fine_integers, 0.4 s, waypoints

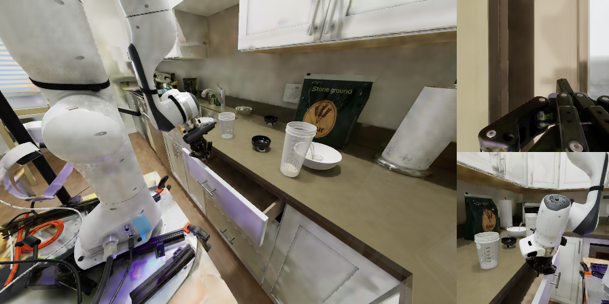R 339 101 453, 24 -36 -90, -96 0 -26, 0. Camera 35 -418 855, 55 66 -51, 77 -64 0
33865,10086,45293,20575,-21680,6816,48

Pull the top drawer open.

30297,10023,44297,20188,-21748,7216,40
